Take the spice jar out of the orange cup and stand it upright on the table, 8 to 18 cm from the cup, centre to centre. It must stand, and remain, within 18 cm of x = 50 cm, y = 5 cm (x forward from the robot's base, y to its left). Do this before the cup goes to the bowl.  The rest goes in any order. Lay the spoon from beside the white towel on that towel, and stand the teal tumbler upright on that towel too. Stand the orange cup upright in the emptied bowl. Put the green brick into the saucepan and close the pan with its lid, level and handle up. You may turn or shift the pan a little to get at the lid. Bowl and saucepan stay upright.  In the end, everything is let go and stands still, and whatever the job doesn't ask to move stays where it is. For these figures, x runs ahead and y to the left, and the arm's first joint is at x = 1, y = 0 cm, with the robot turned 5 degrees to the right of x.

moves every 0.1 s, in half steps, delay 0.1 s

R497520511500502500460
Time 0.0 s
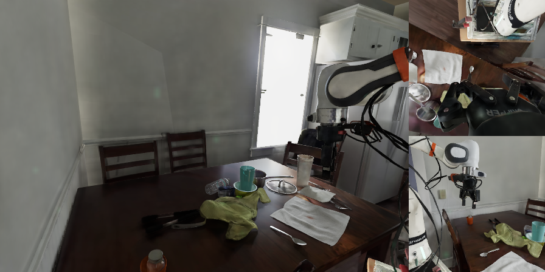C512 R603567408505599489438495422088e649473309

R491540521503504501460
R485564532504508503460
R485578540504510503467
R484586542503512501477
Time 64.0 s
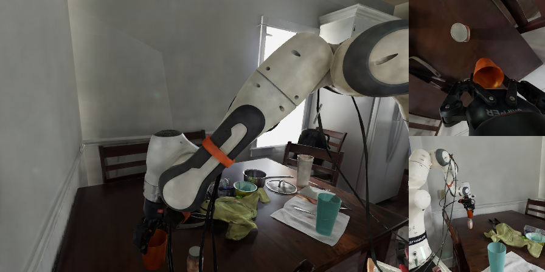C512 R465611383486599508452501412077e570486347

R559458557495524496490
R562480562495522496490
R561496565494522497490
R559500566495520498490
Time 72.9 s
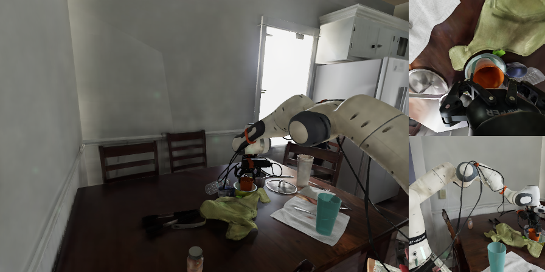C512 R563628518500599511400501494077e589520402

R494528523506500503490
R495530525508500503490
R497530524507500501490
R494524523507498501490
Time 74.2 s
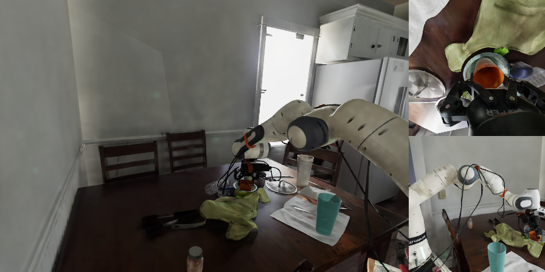C512 R563633521499599513400500494077e589524403

R498502501500498500511
R499500498500498500505
hold
R501496497
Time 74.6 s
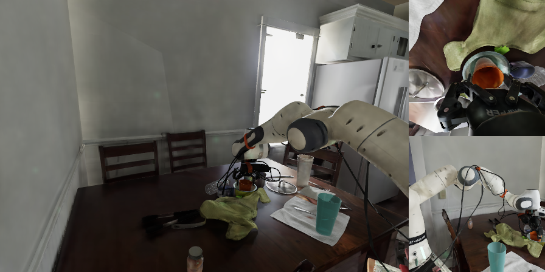C512 R563633521499599514400500494088e589525404

R501496497
R501496497
R501496497
R501498497
R501498497
R503498496
R503498496
R503498496
R503498496
R501498497
R501498497
R501498497
R501498497
R503498496
R502500495
R502500495
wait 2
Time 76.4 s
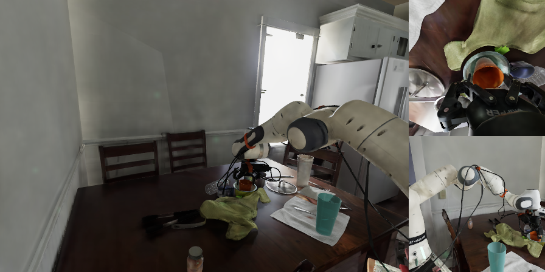C512 R563633521499599514400500494088e589525403

hold
R498474496
R498448492
R493430481504508498460
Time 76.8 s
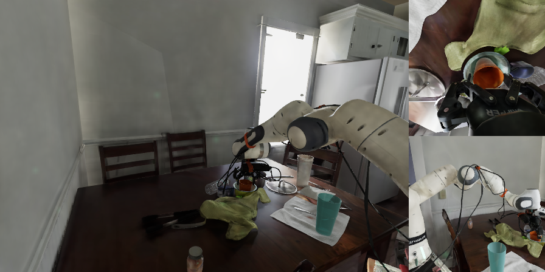C512 R563632521499599514400500494088e589523403

R485422467504514495460
R480440454511528490460
R475460448516540487464
R476484445521548484474
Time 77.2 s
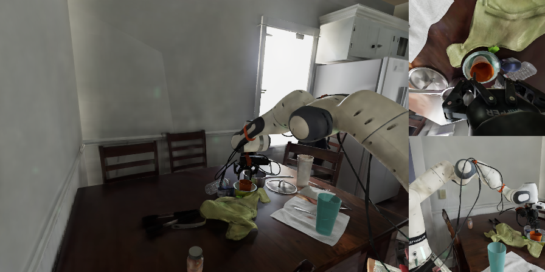C512 R560621518500599517400500500059e586515398

R479498446522552482484
R481508447524552481494
R481510451525552483500
R489504470520538487500
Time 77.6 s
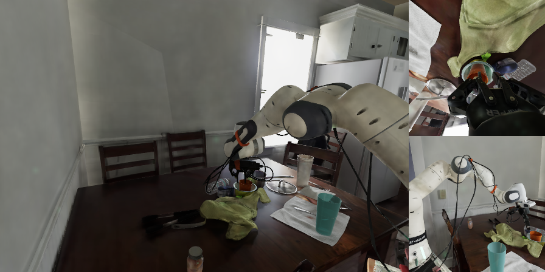C512 R554622508513596525404505527038e576510388

R491504478519532488500
R494504488517528489500
R494504492517526489500
R493504499515520490500
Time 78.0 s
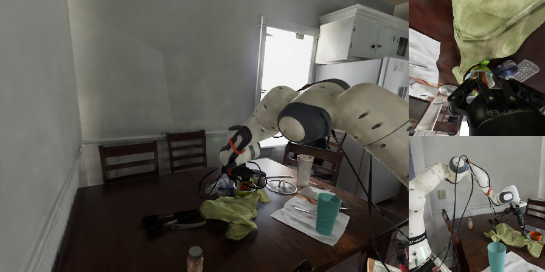C512 R552623502518594527409506540038e570510382

R490506503515516490500
R490506507515514490500
R489506510515514490500
R489506510515512490500
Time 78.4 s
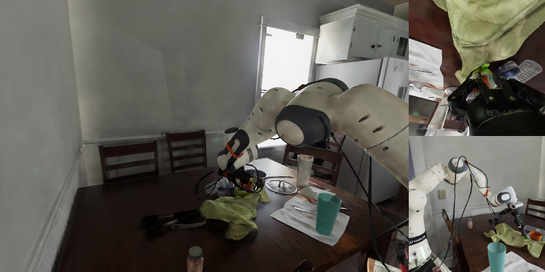C512 R550624499522593529412506547038e566510379

R488504511513512491500
R487504509512512489500
R491502514512508489500
R492498515511506490500
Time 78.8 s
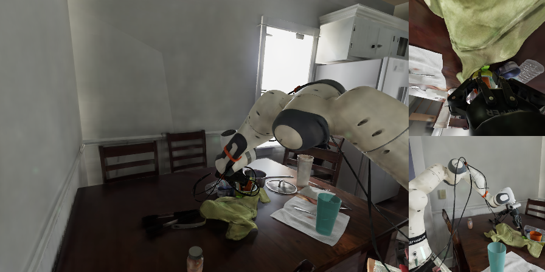C512 R549626498525592530415506552038e564512378

R496496518509504491500
R497494520508502494500
R497494520508502494500
R496494518508502494500
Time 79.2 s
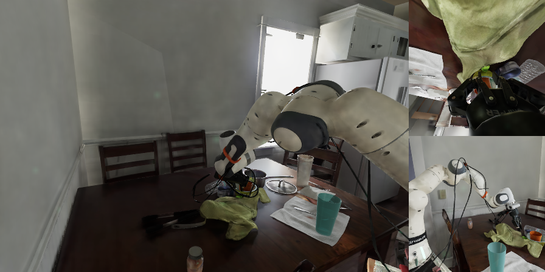C512 R549626498527591531416507554038e563513377

R493496517506502495500
R490498514504500495500
R490502512
R496502509
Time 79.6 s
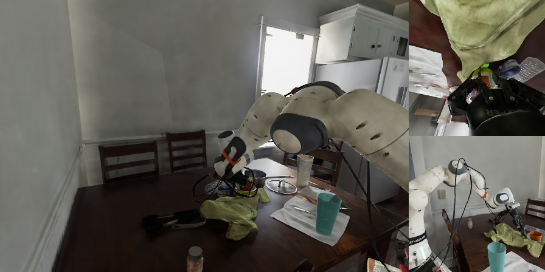C512 R548625499529590533416507554038e562514377

R500502504
hold
R503498496
R502498495
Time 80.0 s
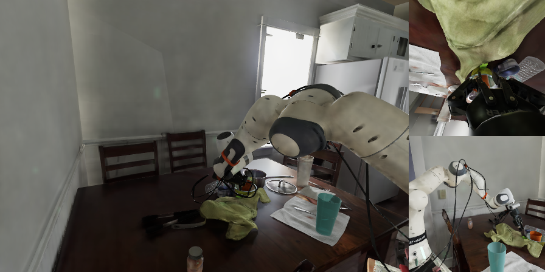C512 R548626501529589534416507554038e562515377

R502498495
R502498495
R501498497
hold
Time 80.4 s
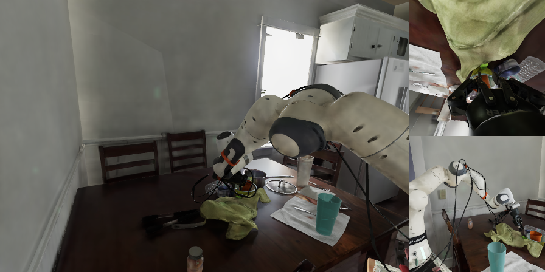C512 R548626500530589534416508554038e562515377

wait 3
R498498496
R498498496
R504516503
R509534509
R515552515
R516562523
R511554526
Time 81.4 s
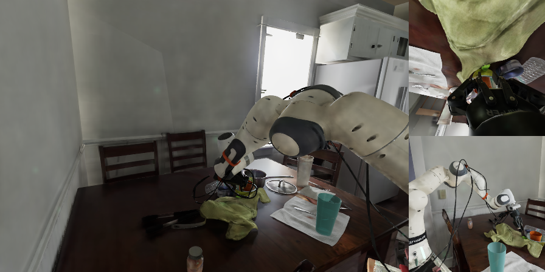C512 R550628500530590531417508555038e563516379

R506552529504496500500
R502548530507496501500
R497538529507494501500
R499538528505496502500
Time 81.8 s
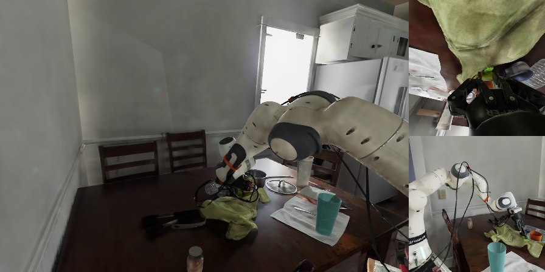C512 R553634502531590530417509556038e563519382

R498538526505496502500
R497534524505496502500
R497534524505496502500
R497534524506496503500
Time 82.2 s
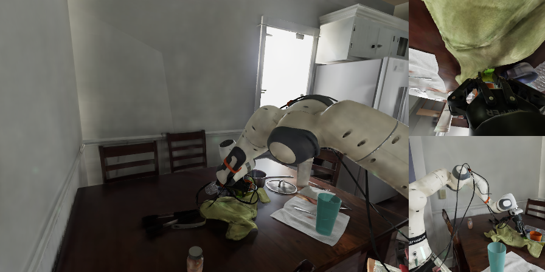C512 R554637503531590530417510555038e564522383

R497534524506496503500
R498530522506496503500
R497530520506496503500
R498534517505496502500
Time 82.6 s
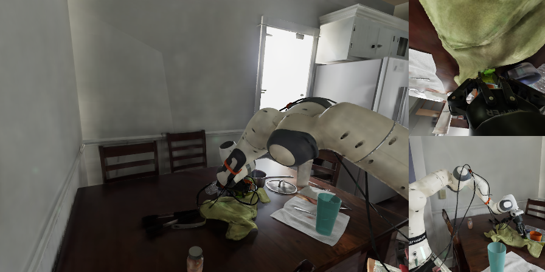C512 R554639504531590531417509555038e564524384

R499534516
R498534514
R500534513
R501534511
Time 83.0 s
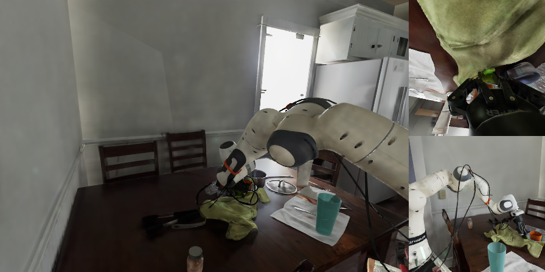C512 R554639505530590531417509555038e564524384

R501534511
R503532510
R504532507
R508530503
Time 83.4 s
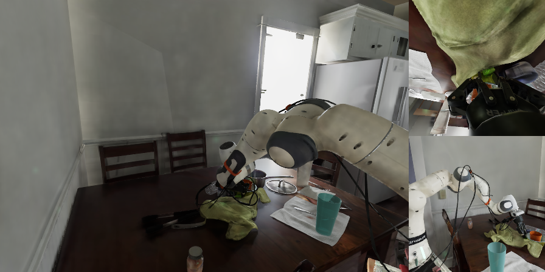C512 R553639506529589534416507554038e564525385

R510528497
R505520497
R495502503
R489488506
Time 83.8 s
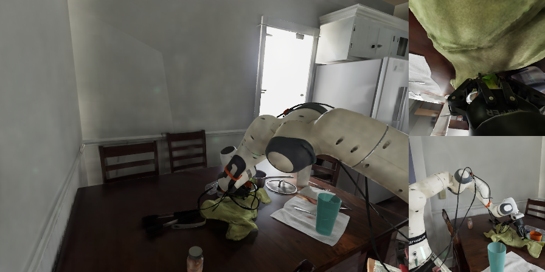C512 R555645506531589533417509555038e563528386

R489482506
R493484504
R500488500
R504492498
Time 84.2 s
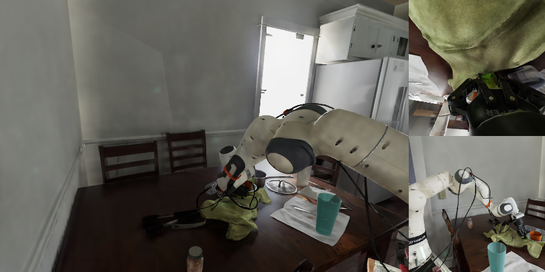C512 R553644507529589534416507554038e563529386

R504494495
R503496494
R503498492
R504498491
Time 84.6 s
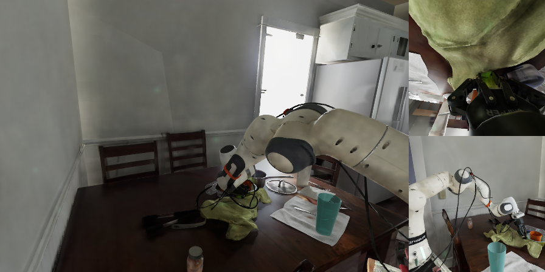C512 R553643507529589534416507554038e563528386

R504500491
R504500491
R501500493
R499500494
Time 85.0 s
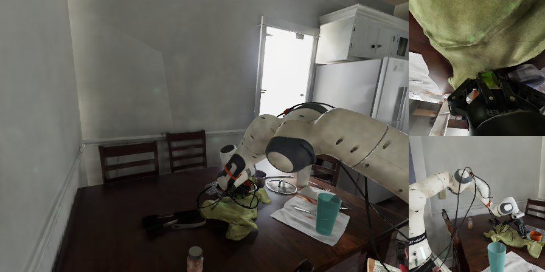C512 R554643507529589534416507554038e563528385

hold
hold
hold
hold
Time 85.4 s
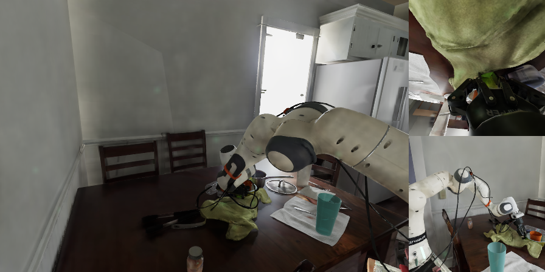C512 R554643506529590533416507554038e563527385

hold
R502504504
R504508503
R505512504
R505514504
R503512505
R501510506
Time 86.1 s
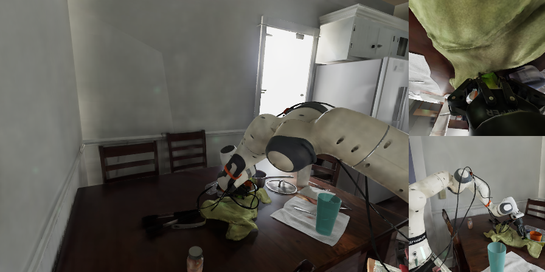C512 R555643506530590533416508554038e563527385

R499510507501500502462
R499510507501500502462
R499510507501500502465
R499510507501500502468
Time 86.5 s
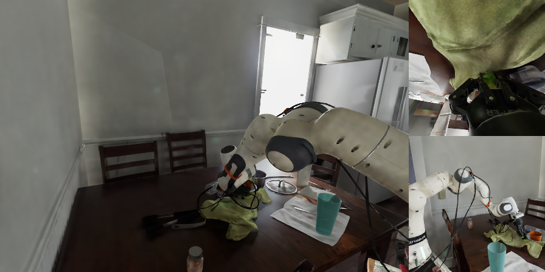C512 R555643506530590533416508554032e563527385

R499510507501500502468
R499510507501500502468
R498510505
R497510504
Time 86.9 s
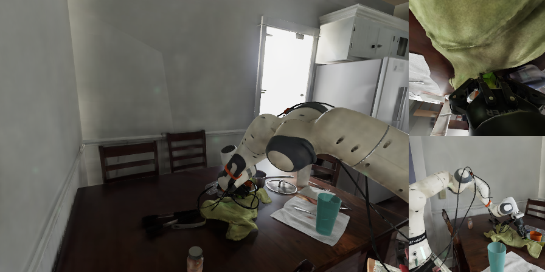C512 R555643506529590533416507554032e564527385

R496510502
R496510502
R486500503
R475492504
R466476500
R461460495
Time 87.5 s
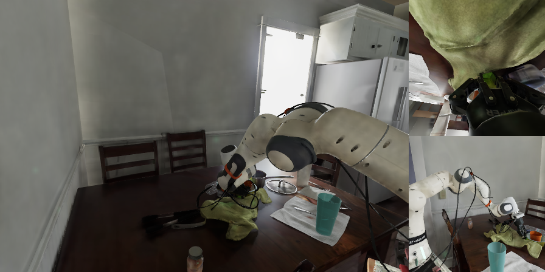C512 R553643507528590533416506554032e564527386

R466438486
R474420475
R482414466497504495490
R491414462497504495490
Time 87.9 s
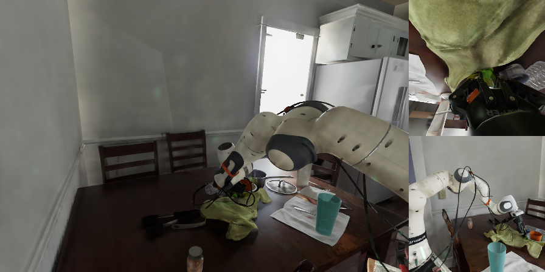C512 R548639507526590535415504552032e563526384

R503434462496504493490
R512454467496506493490
R517468473496504493490
R519476476496504493490
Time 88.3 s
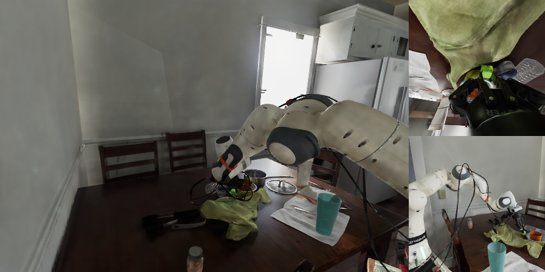C512 R545632505526590535415504553032e563522382

R518476479496504493490
R516474478498504492490
R511474483499502494490
R506480486
